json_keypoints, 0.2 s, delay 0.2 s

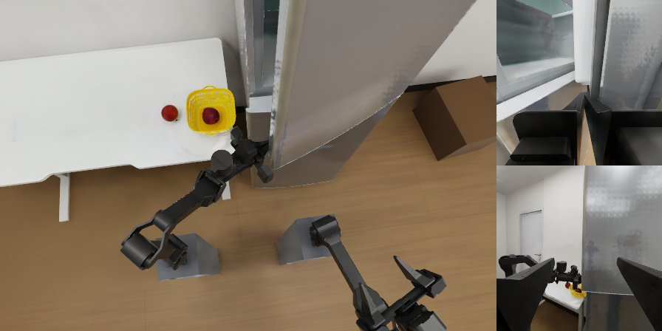R -124 -249 556, 85 45 28, 45 -89 5, 86. L 276 -104 337, 46 -89 -5, -89 -46 1, 0. Camera -85 14 1224, 32 -4 -95, -13 -99 0
{"right": {"points": [-226.2, -302.0, 522.1, -148.0, -201.3, 552.9, -100.4, -295.8, 558.6]}, "left": {"points": [221.3, 2.6, 343.3, 267.3, -108.5, 337.4, 285.1, -99.3, 337.1]}}

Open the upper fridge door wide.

{"right": {"points": [-226.4, -302.0, 521.9, -148.3, -201.3, 552.9, -100.6, -295.8, 558.6]}, "left": {"points": [197.3, -5.9, 344.2, 242.9, -117.2, 338.2, 260.7, -108.1, 338.0]}}
